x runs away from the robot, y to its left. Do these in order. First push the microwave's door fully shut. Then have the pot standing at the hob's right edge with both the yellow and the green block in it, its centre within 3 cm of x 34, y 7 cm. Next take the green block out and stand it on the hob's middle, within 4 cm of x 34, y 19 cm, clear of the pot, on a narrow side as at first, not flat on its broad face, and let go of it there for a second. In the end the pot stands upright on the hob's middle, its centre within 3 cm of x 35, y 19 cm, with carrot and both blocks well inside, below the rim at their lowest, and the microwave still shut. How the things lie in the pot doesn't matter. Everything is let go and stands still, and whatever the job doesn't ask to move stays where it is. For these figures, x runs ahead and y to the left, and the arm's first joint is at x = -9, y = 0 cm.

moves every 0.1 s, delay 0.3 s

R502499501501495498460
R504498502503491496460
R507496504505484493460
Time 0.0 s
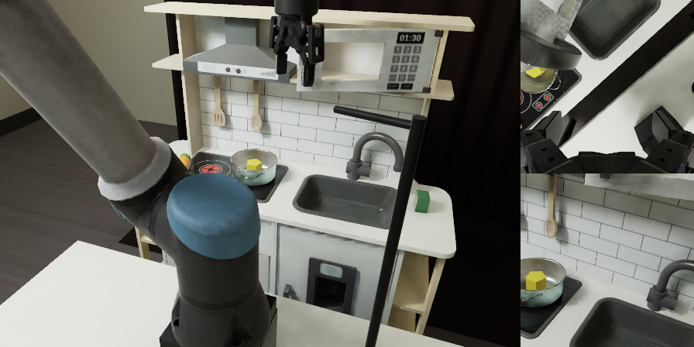C529 R515552436501600498545498411085

R509495505507479491490
R511494505508475490460
R512494506509473489460
R512494506510471490460
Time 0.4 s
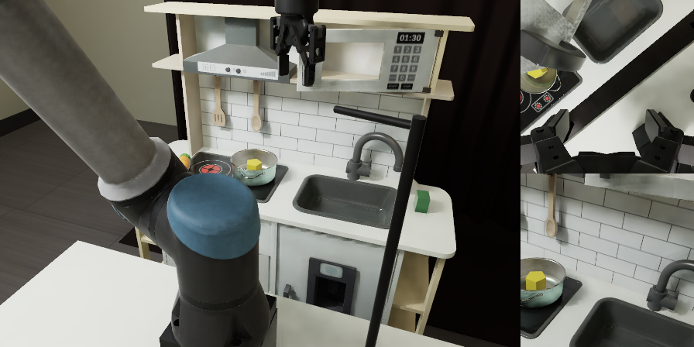C529 R516551437504600501551499414064

R512494506511471490460
R511494506511471491465
R511494506512471491479
R511494506512472492493
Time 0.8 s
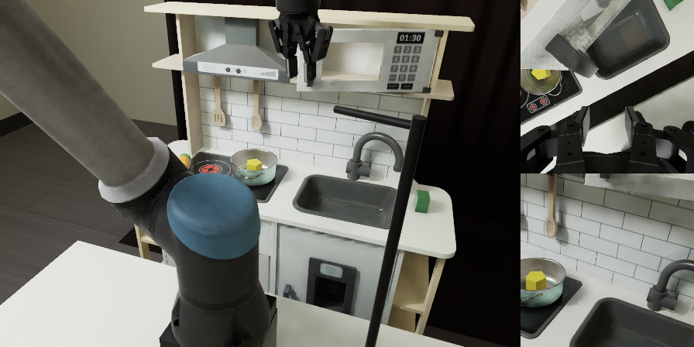C529 R519549438511599510568499427028

R511495507512473493495
R508497511511477494500
R505499516509481496500
R503501519508485497500
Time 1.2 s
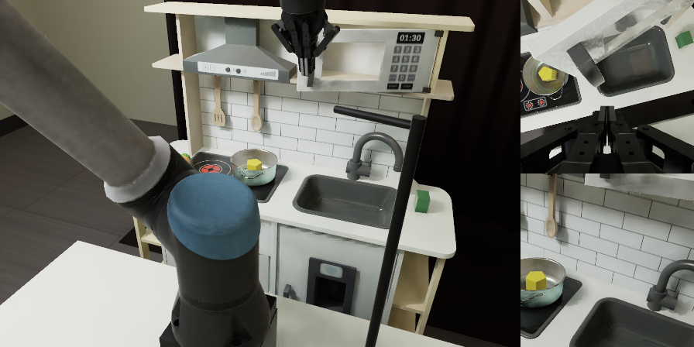C529 R521547440515596523584500445001

R501502517506489498499
R501503519504492498499
R500503520504493499499
R500504521503494499499
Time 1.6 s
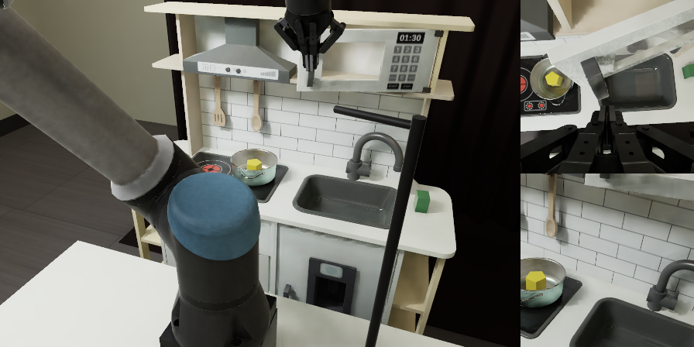C529 R523546443514593533592500461001

R500504521503494499499
R500504517502495500499
R500504516502495500499
R500504515502496500499
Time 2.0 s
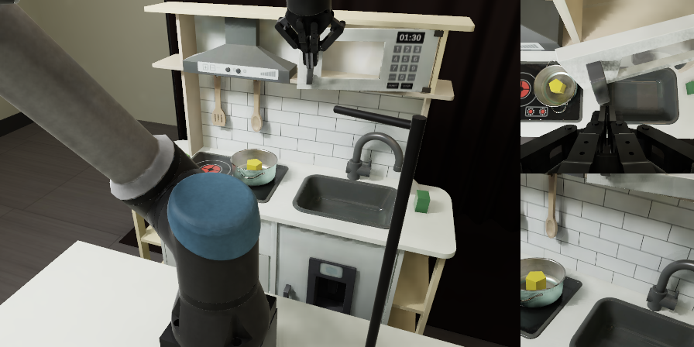C529 R524546448514592537594500466001

R500503515502496500499
R500502515502496500499
R500502514502496500499
R501501513502496500499
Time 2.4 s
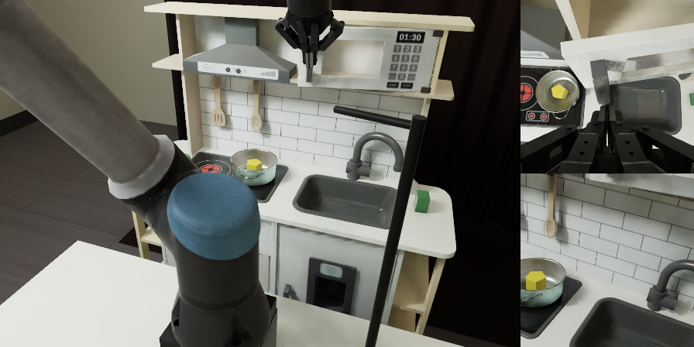C529 R524546452513591540595500470001

R501501512502497500499
R501501510502497500499
R500501509
R500501508
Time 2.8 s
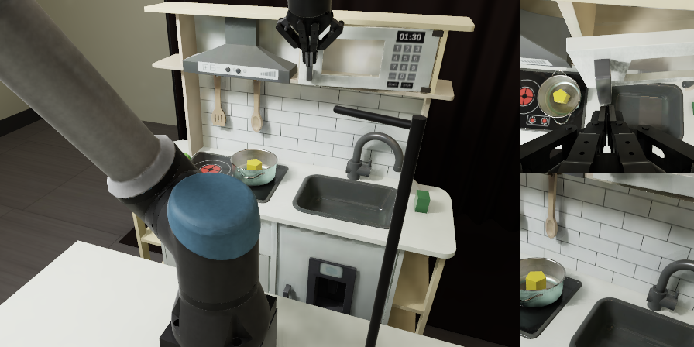C529 R524547455512590542596500473001

R500501508501498500499
R500501508
R500501507
R500501507501498500499
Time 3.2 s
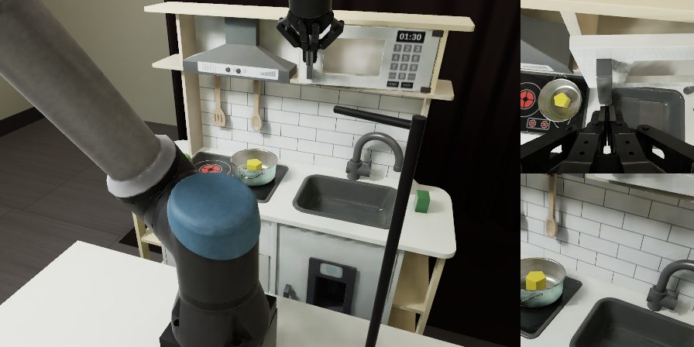C529 R525547457511590543597500474001

R500501506
R500501505
R500501505
R500501505501499500499
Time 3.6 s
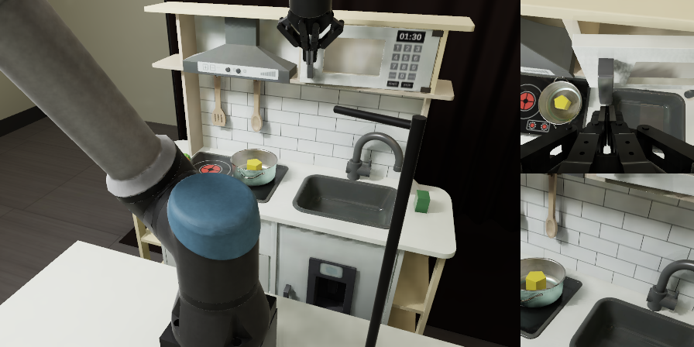C529 R525547459511589544597500476001

R500501505
R500501505501498500499
R500501505
R500501505
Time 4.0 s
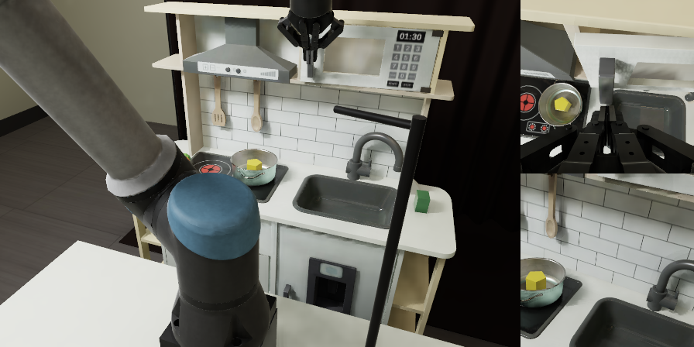C529 R525547460511589544597500476001

R500501505
R500501505501499500499
R500501504
R500501503
